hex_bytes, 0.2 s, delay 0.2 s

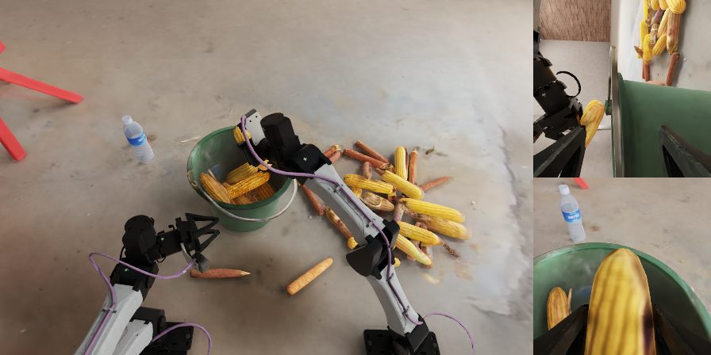R -54 678 583, -57 47 67, 73 -6 68, 47. L -135 748 349, 89 14 44, -10 99 -12, 54. Camera 1004, 0 83 56, 100 0 0

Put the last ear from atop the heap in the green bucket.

63570E99888F70380F99680080080080080080066B
